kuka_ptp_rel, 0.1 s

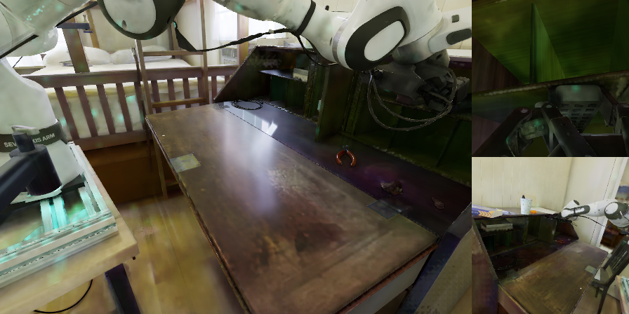R joints -51 66 25 -51 -18 158 -5, 756 -575 141, 62 -32 -72, 48 88 2, 47. Camera 38 -672 288, 57 67 -47, 76 -65 0

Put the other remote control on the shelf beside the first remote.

PTP_REL {A1 0.02, A2 0.02, A3 -0.02, A4 0.04, A5 0.05, A6 -0.02, A7 -0.04}
GRIP(6.7)
